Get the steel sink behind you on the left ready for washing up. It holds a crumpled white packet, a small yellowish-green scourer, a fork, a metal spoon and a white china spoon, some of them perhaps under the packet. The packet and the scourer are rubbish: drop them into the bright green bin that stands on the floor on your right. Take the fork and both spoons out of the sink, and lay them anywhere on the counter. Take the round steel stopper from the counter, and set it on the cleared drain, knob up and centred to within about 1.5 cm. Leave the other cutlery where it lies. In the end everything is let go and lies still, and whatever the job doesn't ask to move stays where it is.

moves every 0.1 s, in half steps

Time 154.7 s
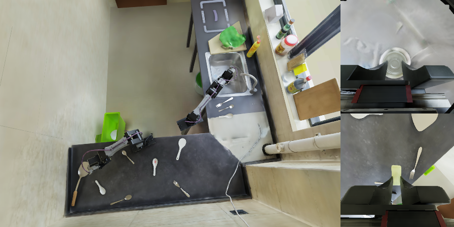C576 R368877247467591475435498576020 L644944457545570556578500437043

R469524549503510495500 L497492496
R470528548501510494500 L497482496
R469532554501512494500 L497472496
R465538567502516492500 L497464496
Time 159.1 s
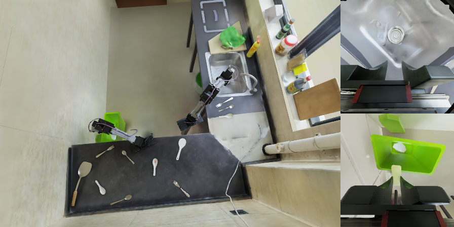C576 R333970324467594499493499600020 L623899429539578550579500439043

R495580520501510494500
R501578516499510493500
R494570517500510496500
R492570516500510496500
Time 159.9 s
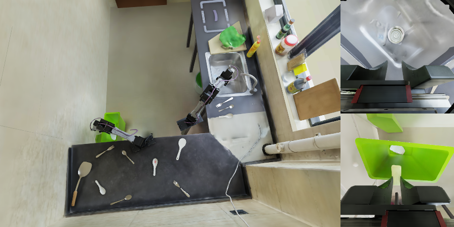C576 R329985329468595500497499600020 L623899429539578550579500439043

R506544505500508496500
R511544501499508493500
R513544502499508493500
R510542503499508493500
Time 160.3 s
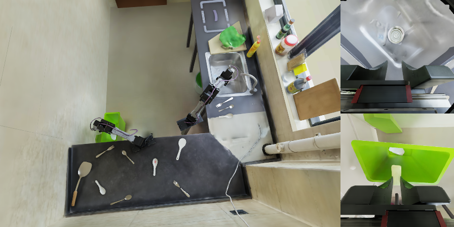C576 R328988330468595501498498600020 L623899429539578550579500439043

R510542503499508493500
R513538500499506493500
R516532499498506495500
R517528497498506495500
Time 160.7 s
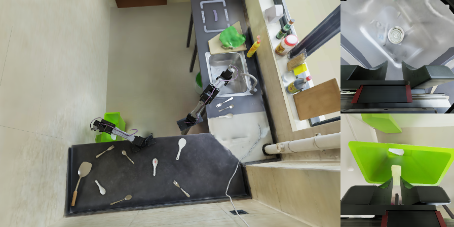C576 R328990330469595501499498600020 L623899430539577550579500439043

R515526496498506495500
R515526496498506495500
R514526494498506495500
R514522494498504495500
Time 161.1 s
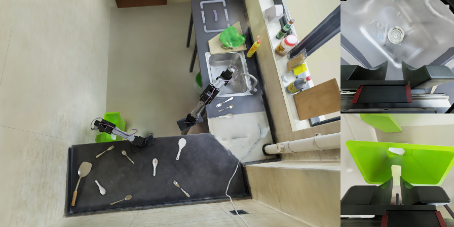C576 R329992330470595501500499600020 L623899430539577550579500439043

R508512497
R502504501
R496498503
hold
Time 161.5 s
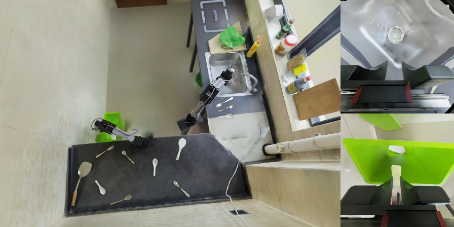C576 R330993330471596501501499600020 L623899430539577550579500439043

hold
hold
R498500499500500500540
R498500499500500500540
R500500500500500500524
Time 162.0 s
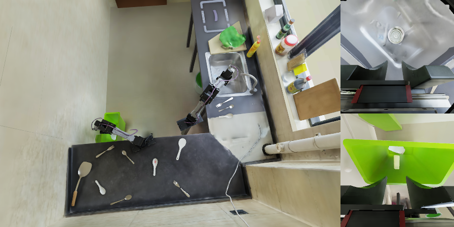C576 R330993330471596501501499600059 L623899430539577550579500439043

hold
hold
hold
hold
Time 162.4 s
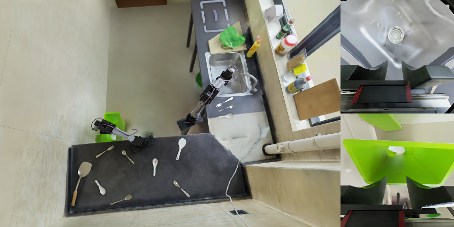C576 R330993330471596501501499600059 L623899430539577550579500439043

R503486499
R503470499
R503436499
R495398502
